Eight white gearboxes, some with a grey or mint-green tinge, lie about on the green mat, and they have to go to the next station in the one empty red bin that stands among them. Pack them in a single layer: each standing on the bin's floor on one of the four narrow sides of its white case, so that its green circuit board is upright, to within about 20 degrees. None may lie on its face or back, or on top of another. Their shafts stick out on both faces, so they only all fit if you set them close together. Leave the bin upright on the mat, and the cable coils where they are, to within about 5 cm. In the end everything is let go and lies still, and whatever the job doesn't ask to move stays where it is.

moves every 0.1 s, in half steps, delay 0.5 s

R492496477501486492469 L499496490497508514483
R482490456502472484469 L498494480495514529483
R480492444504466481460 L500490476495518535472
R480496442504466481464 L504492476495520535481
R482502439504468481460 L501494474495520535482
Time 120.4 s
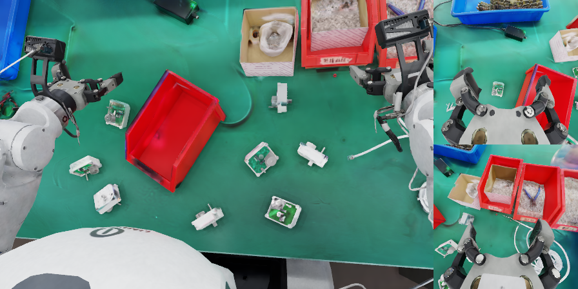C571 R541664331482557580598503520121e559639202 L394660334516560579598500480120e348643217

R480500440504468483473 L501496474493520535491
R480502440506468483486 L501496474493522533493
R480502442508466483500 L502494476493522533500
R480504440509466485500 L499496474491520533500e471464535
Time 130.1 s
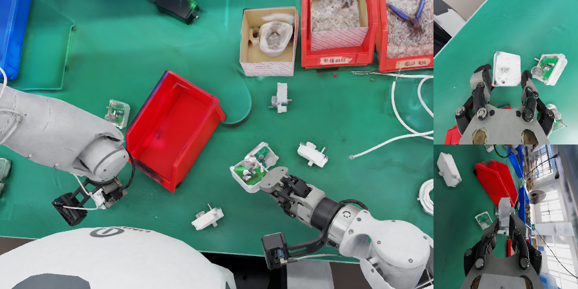C571 R481669275419530550501415553021e568614181 L379705271458588477430485570060e382573290

R443482550478518502490 L499492506527482485490
R445484550478518502490 L500492502526482483490
R443484550478518500490 L500494504528480483490
R445486550476518498490 L500496500527480485490e449514475
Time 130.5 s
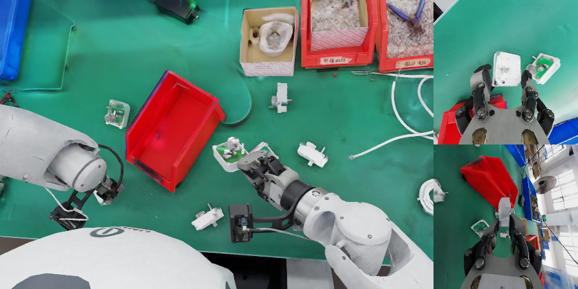C571 R472667284426538555511425566021e563626186 L379704273471595493420480557060e369569287

R443486550474518499490e402566588 L500498498525482485490e460518478
R443486550474520497490e410550603 L498498500527484485490
R445488550473518493490 L496500500526482483490
R442488548473518493490 L498502498524480484490e459536470
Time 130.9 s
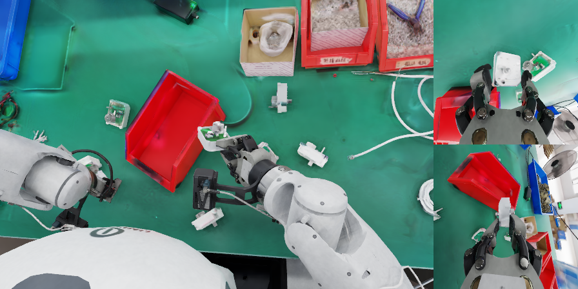C571 R461667294436552557521441578021e546646195 L379702276483598513410479539060e353571280

R445488550473520493490e404506606 L498502500527480485490e470538477
R444490546473520493490e477480649 L500504500527484485490
R448490547473518489490 L498506496524482484490
R475494535487508489490 L498504496513488491490
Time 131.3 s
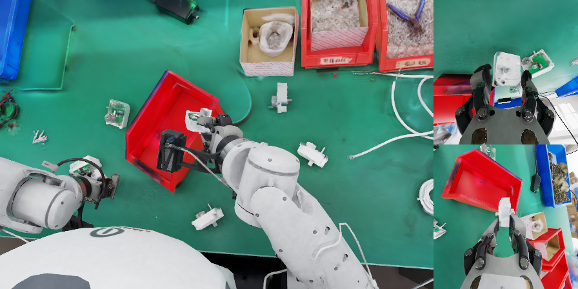C571 R453667302446565554530455584021e528657209 L379701278491595530405483526060e344575275

R494496543492508483490 L498506498511490493490e500524498
R477500530483512488490e523404626 L503502508519490490490e502530500
R482492540489512487490 L500506500517490490490
R489492527497506492490 L498506496508494495490
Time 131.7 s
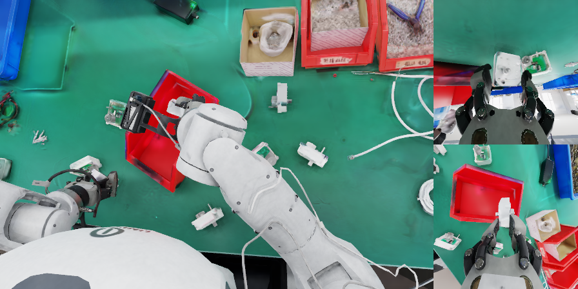C571 R441666310456578544542474587021e516657233 L379701280496588548401490511060e337583269

R488496517495504494490e490458541 L500508500504496498490
R485500514491506495490e490454541 L503506506506496495490
R488496519493506495490 L500508502506496495490e507514505
R487496513496504496490 L500506502506498497490e507512505
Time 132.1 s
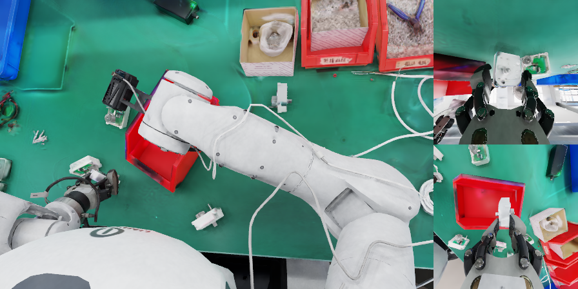C571 R436666317467587537548482586021e524640262 L379701280498581559400497501060e335589266

R489498511494504497490e489466527 L502506500504498498490
R489498509494506497490e491458531 L502506502504498498490
R492496517497506494490 L500506504504498498490
R489498511498502496490 L500504502504498498490
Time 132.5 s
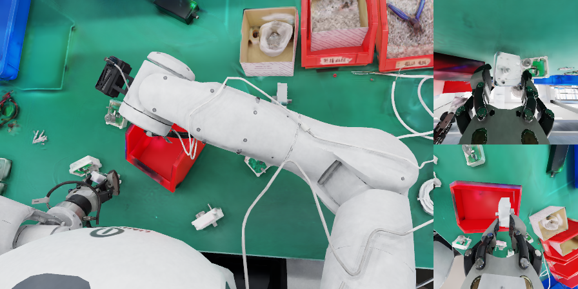C571 R434666319471589534550484585021e522632270 L379703280498579561400499499060e334593265

R492498505
Re503482510
Re505482510 L502500504
R504498504 L502500504
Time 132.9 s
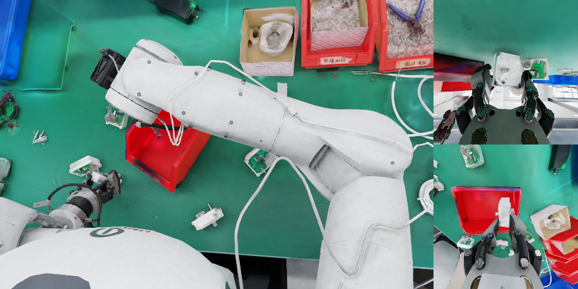C571 R432666321474592531553487584021e520626275 L379704280498577564400500497060e335595266

R502500502
hold
hold
R500524504494500497490 L500502500500500500515
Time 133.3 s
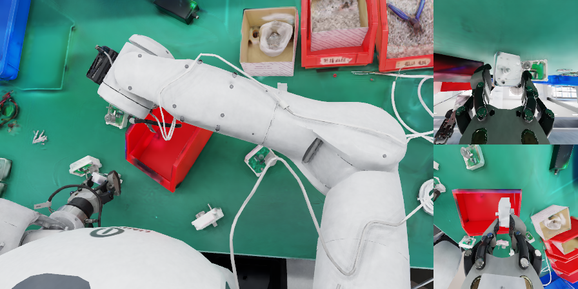C571 R431666322475592530553488584021e518624276 L379704280498576565400501497060e335596265

R501548508489498491490 L500502500500500500515
R495560511487498489490 L501482486500500500513
R487560509487498489490e464472518 L501462470
R487560507489500491490e468470517 L498458464492492499493
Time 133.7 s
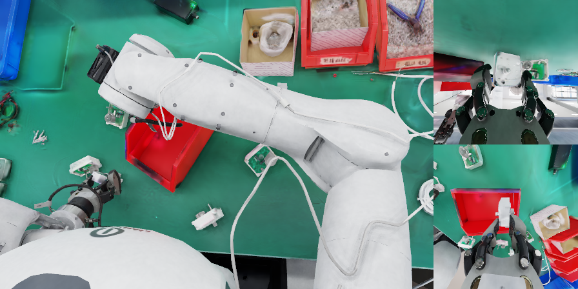C571 R431666322475592530553487584021e518623277 L379704281499576565400501496060e335596265

R495556515495500490490 L499460468486486499493e473466471
R499558506497500494490 L501470486480482498482
R500560498 L502480496474476499486
R502564496e494506497 L503480510476474498480
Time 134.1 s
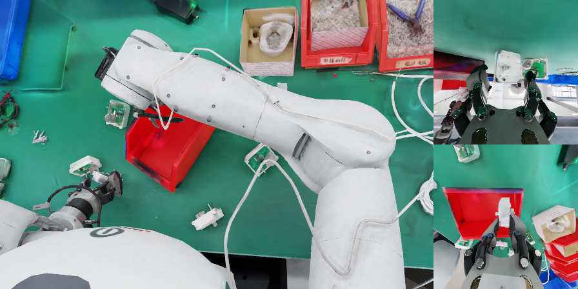C571 R430675323480595523552491585021e514623277 L379702279499576565400501497074e334595264

R502564496e492504497 L505480510476474498486e507460511
R504542500 L503482510478474498490e514460521
R502524500 L507480513480474498500
R498512500 L505480512480472498500
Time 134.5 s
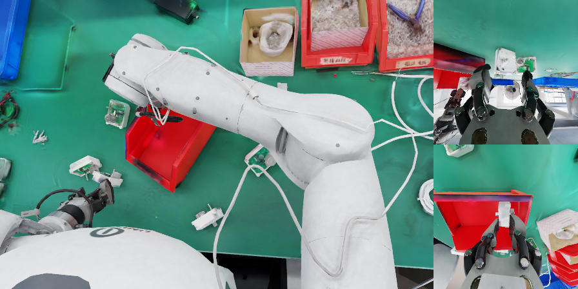C571 R429686325484597519551491585021e509621279 L378696273492584553401500485059e330589260

R500510500 L503480514482472498500
R500508498500500500514 L501482514484470498500e518462518
R500506498500500500513 L501482512484468498500e522458522
R500478498500500500511e505478512 L498480516488468497500
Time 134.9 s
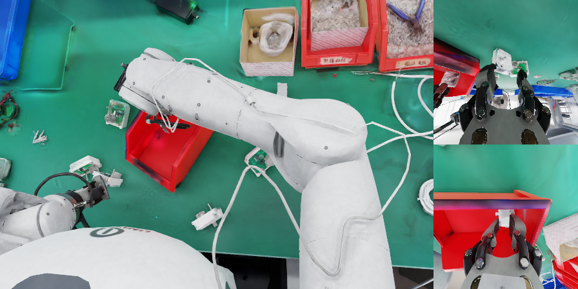C571 R429697325484597519551492585021e508623278 L378693272483594531407495464041e330581261

R502452500e512466517 L500482516489466495500
R507430507506492499500 L502486516491466493500e499478492
R511426505506486501500 L502488518493466491500e499476492
R506452503504490502500 L497492514497480494500
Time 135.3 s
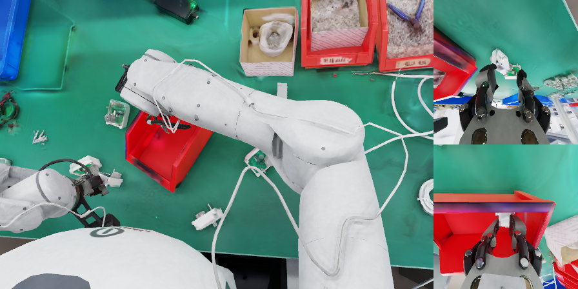C571 R429698325484597519551492585027e508623278 L379691272480597514416490447041e331577262

R513468505508482503505 L497496514499478492500
R522474502513470505505e555472507 L501498512497468488500
R537474506517466504505e569468503 L502502518499464486500e484500476
R545480506518466502500 L504504518500466484500e481502472
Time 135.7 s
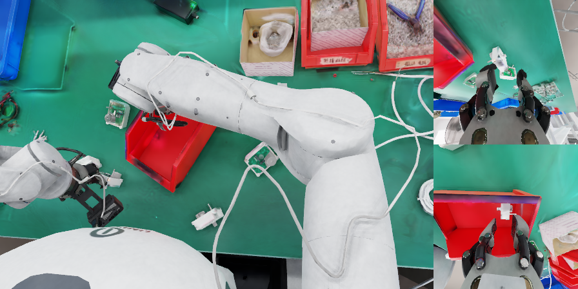C571 R429687325483596520547490588033e512617280 L379687274484599499432489427041e332572262

R547486505518466502500 L501510510500466482500
R547490503516466500500 L501514506500466480500
R549492505516466498500 L498510502501480488500
R549492505516466496500 L496504500500494496500
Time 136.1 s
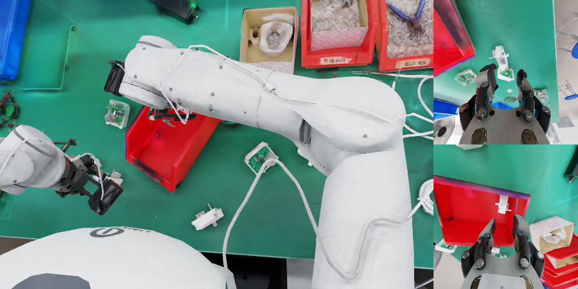C571 R433681325475594524530484594038e521613281 L380687277492600496447492416041e329571257

R551494505516466494500
R549496505516466494500
R551498505513466493500
R553500505513466491500
